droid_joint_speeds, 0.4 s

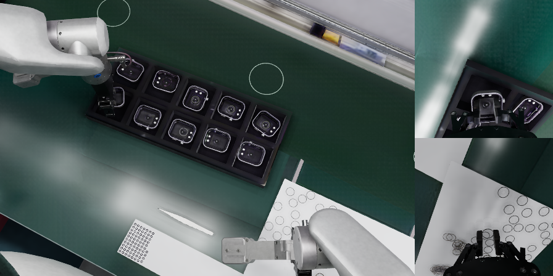R joints 82 63 -120 -117 -4 27 55, 283 -240 47, 0 0 -100, 86 51 0, 16. L joints -87 42 120 -92 108 -58 12, 392 230 50, 1 0 -100, 84 54 1, 19. Camera 171 -111 953, 25 13 -96, 46 -89 0

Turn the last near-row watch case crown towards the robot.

[0.00, 0.00, 0.00, 0.00, 0.00, 0.00, 0.00, 0.83, 0.34, 0.12, -0.47, 0.08, -2.77, 0.46, -2.54, 0.64]
